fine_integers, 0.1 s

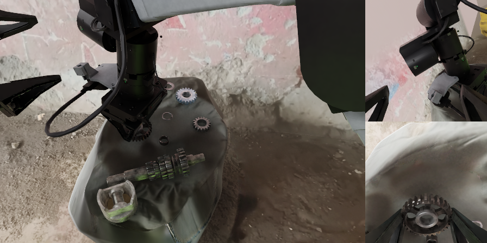R 310 55 24, 0 12 -99, 88 -48 -6, 57. L 302 171 191, 49 -87 -1, -76 -42 -50, 91. Camera -22 -17 408, 66 -3 -75, -2 -100 2
30963,5527,2446,-26125,-15480,-880,5726,30210,17084,19148,14032,-14287,19095,9093

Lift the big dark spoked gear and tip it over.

31635,6466,9030,-24854,-11570,-3667,1660,30202,17082,19119,14026,-14274,19094,9173
